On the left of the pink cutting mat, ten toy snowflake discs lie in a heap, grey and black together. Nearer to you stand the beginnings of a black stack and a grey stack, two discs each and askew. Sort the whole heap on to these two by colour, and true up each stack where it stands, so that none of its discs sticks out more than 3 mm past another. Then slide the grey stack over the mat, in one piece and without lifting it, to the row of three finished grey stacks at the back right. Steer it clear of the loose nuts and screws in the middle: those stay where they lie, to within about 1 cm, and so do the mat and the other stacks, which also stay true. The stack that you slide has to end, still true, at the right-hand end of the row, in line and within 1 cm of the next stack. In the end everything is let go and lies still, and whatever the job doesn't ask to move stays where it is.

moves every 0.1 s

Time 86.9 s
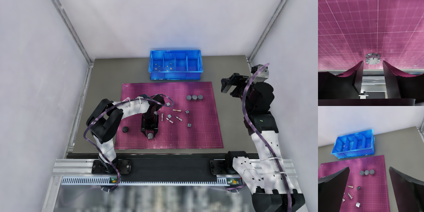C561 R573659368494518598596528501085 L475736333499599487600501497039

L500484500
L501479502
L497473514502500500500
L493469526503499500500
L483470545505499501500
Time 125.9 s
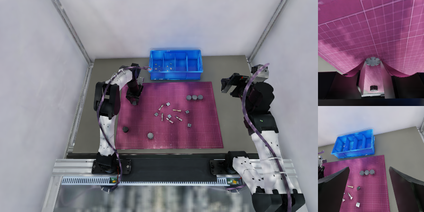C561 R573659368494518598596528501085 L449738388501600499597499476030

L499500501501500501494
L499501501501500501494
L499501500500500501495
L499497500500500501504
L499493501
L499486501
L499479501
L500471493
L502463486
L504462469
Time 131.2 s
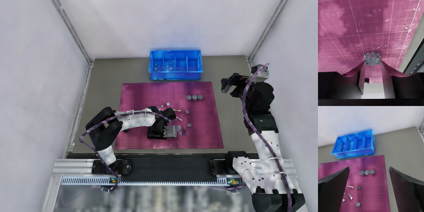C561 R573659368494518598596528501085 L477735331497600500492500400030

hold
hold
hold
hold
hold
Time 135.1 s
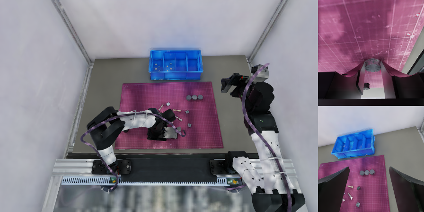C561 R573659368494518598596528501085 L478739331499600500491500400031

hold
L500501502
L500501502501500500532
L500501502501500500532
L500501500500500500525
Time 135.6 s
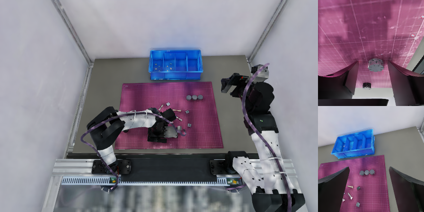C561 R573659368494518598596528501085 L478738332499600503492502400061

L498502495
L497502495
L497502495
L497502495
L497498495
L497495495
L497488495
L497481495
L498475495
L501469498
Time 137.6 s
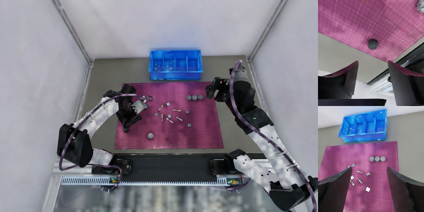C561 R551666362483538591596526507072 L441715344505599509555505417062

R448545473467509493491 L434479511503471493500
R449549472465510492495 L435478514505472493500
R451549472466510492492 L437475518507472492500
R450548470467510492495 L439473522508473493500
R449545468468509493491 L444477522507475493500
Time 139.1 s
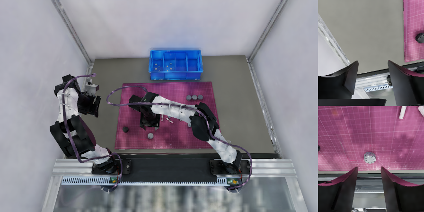C561 R476724337497600507600503492049 L398708355508597521596498474062

R494523482488501496500 L501490501503501500500
R502512486492502496500 L501493500
R505504489495502496500 L500495499
R506500491496502496500 L499497499
R506500492497501496500
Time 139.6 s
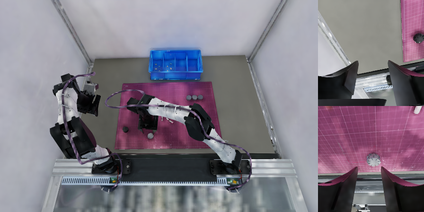C561 R474728335498600501600502491049 L399705355508597523596498473062

R506500492497501496500
R506500492497501496500
R506500493497501497500
R506500494498500497500
R505500497
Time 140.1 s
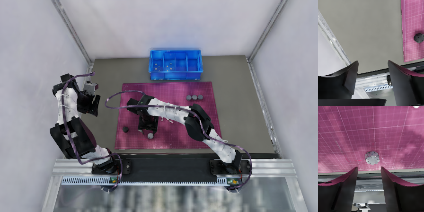C561 R474728333500600499600500491049 L398705355508597523596498473062

R504500498
R502500499
hold
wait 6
R501504500
R502507499500499501500
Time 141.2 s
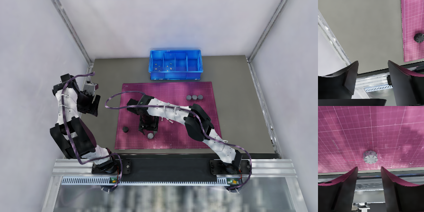C561 R475729333501600499600499491049 L398705355508597523596498473062

R502507499
R502508499
R499505501
R499506501501499503500
R499506501
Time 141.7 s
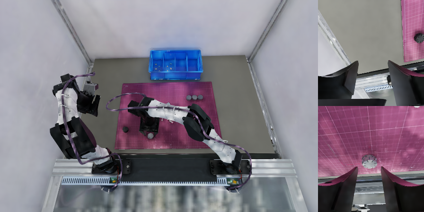C561 R476733332502600498600498491049 L398705355508597523596498473062

R500505501
R498500502
R498498502
R499497501
R500497501
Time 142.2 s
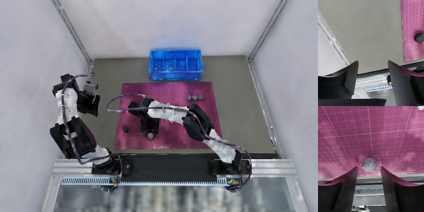C561 R476734332501600499600499491049 L398705355508597523596498473062

R501497501
R501496501
R500494501
R499493502
R498492502
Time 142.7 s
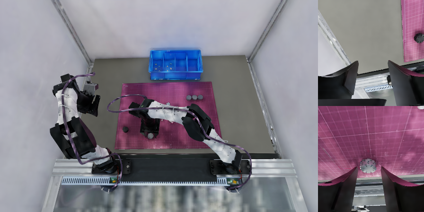C561 R476735332501600498600498491049 L398705355508597523596498473062

R499493502
R500496501
R500499500
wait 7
R500505501
R500508502
R500509502
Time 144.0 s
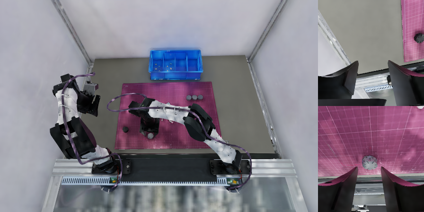C561 R476733332499600499600501492049 L398705355508597523596498473062

R500512500
R500514499
R501515499
R500514500
R500514500
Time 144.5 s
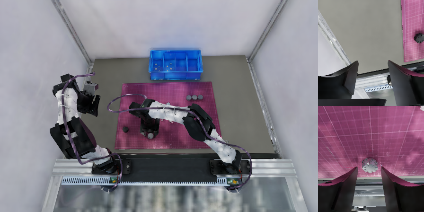C561 R475735332499600499600501492049 L398705355508597523596498473062

R500514500
R501514499
R502513499
R502512499
R502511499
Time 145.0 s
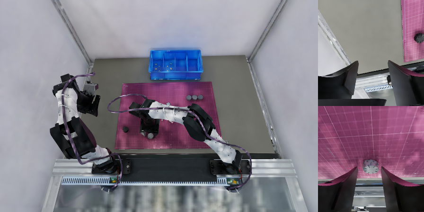C561 R475735332498600500600502492049 L398705355508597523596498473062

R502511499
R502511499
R502510499
R502508499
R501504499
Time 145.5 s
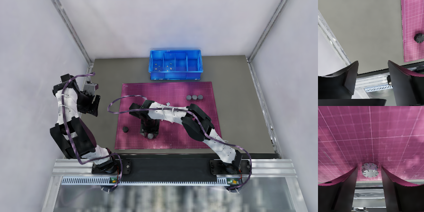C561 R475738332499600499600501492049 L398705355508597523596498473062

hold
hold
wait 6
R500501500500500500475
R500501500500500500475
R499501501500501500482
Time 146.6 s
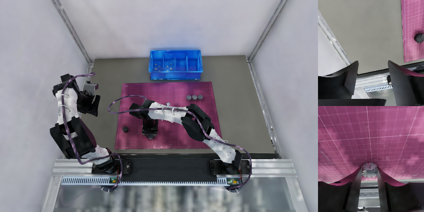C561 R476738332501600498600499492030 L398705355508597523596498473062

R498501502501501501494
R498501501501501501494
R498501501501500501494
R501499502501500501504
R505498503
R508497503
R510496502
R514496501
R518496501
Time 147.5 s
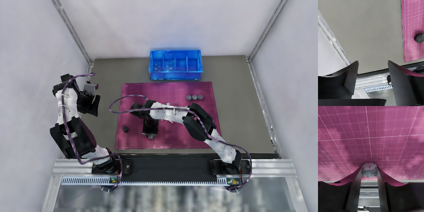C561 R476737332497600498600503492030 L398705355508597523596498473062

R522496501
R525496500501499496500
R529496500500498495500
R531497499500498494500
R533497499501497494500
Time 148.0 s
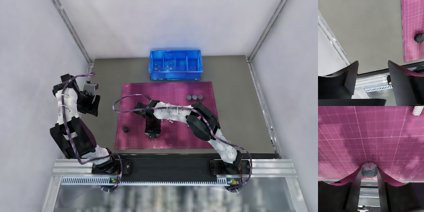C561 R479737332494600498599506491030 L398705355508597523596498473062

R533497499501497494500
R534497499501497494500
R533497499501497494500
R533497499502497494500
R533497499502497494500
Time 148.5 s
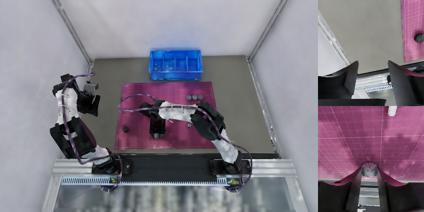C561 R485737331494600497600506492030 L398705355508597523596498473062

R533497499502497494500
R533497499502497493500
R532497499502497493500
R532497499502496493500
R533497499502496494500
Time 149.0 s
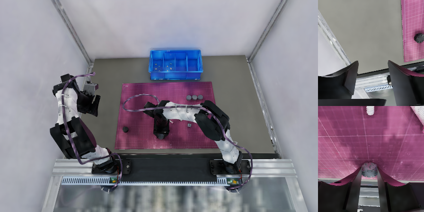C561 R491737331494600498600506494030 L398705355508597523596498473062

R534498499502496494500
R534498499502496494500
R533498500502496493500
R533498500502496493500
R534498500502495493500
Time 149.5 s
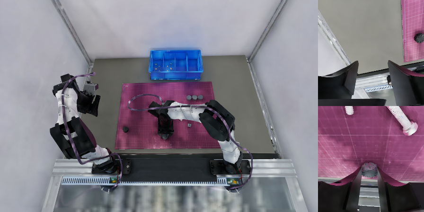C561 R496737331493600498600507496030 L398705355508597523596498473062

R535498499502495493500
R535498499501495493500
R534498499502495493500
R534498499502495493500
R534499499502494493500
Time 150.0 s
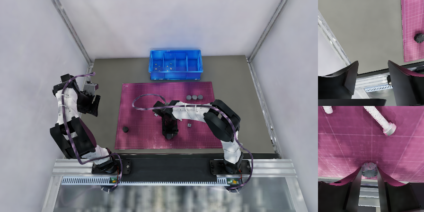C561 R502737331493600498600507500030 L398705355508597523596498473062

R534499499502494493500
R534499500502494494500
R534499500502493493500
R535499499501493493500
R534499499502493493500
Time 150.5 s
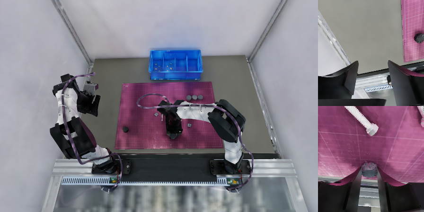C561 R508737331493600498600507505030 L398705355508597523596498473062

R534499499502492493500
R535499499502492493500
R534499500502492493500
R534500500502492493500
R535500500502491493500
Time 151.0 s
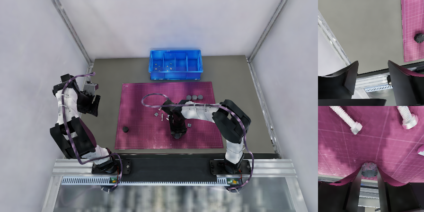C561 R513737331493600498599507511030 L398705355508597523596498473062

R534500500502491493500
R535500500502490493500
R535500500502490493500
R534500500502489493500
R534500501502489492500
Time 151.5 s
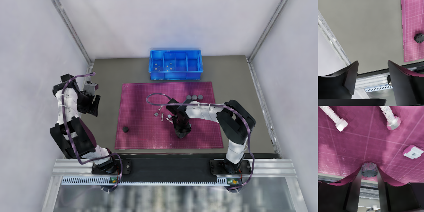C561 R519737332493600498598508520030 L398705355508597523596498473062

R534500501502488492500
R534500501502488492500
R535500502502487492500
R535500502502487493500
R535500502502486493500
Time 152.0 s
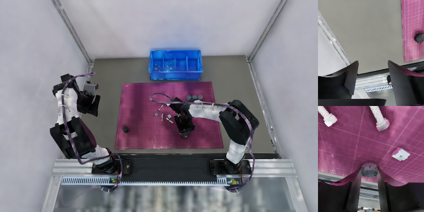C561 R524737333493600498595508531030 L398705355508597523596498473062

R535500502502486493500
R534500503502485492500
R533500504502485492500
R532500504502486493500
R532500504502487493500
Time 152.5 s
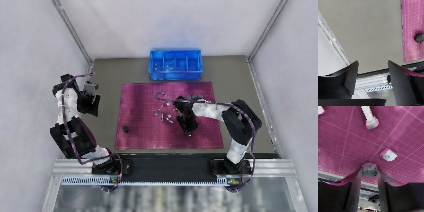C561 R530737335493600497590508543030 L398705355508597523596498473062

R530500503502488493500
R500500500500500500500
hold
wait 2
R499501500501501496500
R499502500503501492500
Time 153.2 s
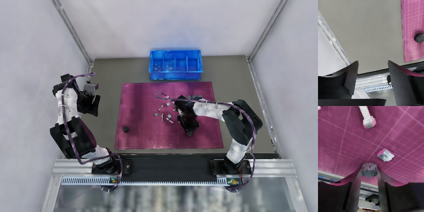C561 R530737335494600497589507546030 L398705355508597523596498473062

R500502500503501492500
R500501501502501494500
R500501501501502497500
hold
hold
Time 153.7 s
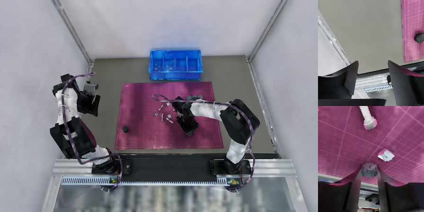C561 R530738335499600498589502546030 L398705355508597523596498473062

R503500500501503498500
R505500500502504498500
R508500499502505498500
R510500498502506498500
R512500497501504498500
R514500497501502498500
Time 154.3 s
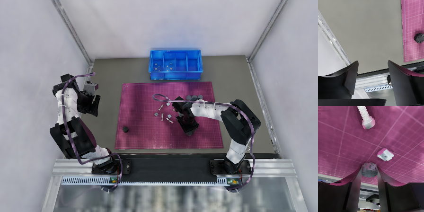C561 R530738335498600499589502545030 L398705355508597523596498473062

R516500498501499497500
R518500499500497497500
R520500500500495496500
R522501501500493496500
R523501502501492495500
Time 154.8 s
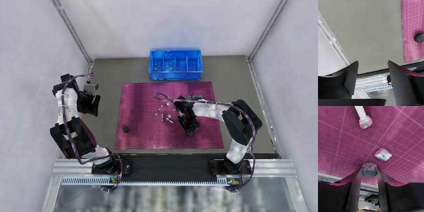C561 R532737335496600498589504546030 L398705355508597523596498473062

R524501502501491495500
R524501503502490495500
R524501504502490495500
R522501503502492494500
R520501502502494494500
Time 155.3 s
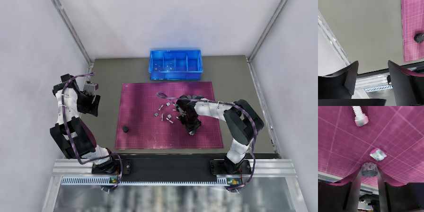C561 R534737336495600498585505553030 L398705355508597523596498473062

R517501501502496494500
R517501501502497494500
R516501501502498494500
R516501501502498494500
R516501501502498494500
R516501501502498494500
R516501501502498494500
R516501501502498494500
R516501501502498494500
R516501501502498494500
R516501501502498494500
R518500502502497494500
R520499503502495494500
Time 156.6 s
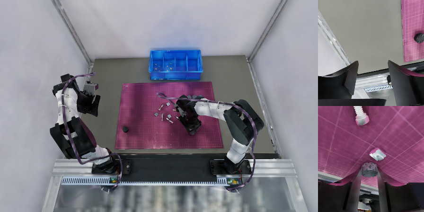C561 R534737337496600498583505555030 L398705355508597523596498473062

R522499505502493494500
R523499506502492494500
R523499507502490495500
R523499508502489495500
R523499509502488495500
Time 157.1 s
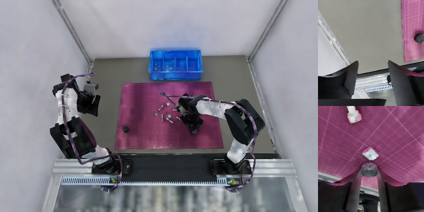C561 R538737338496600498579504561030 L398705355508597523596498473062

R523499510503487495500
R522499511503487495500
R521498512502486496500
R521499513502487496500
R519498514502487496500
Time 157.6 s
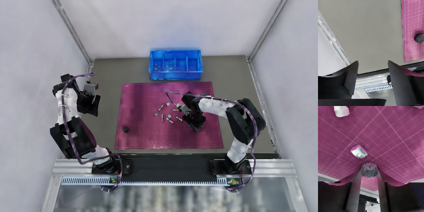C561 R543738342498600498571503571030 L398705355508597523596498473062

R517498515502487497500
R516498516502487497500
R516498517503488497500
R515498518503488497500
R514498519503489497500
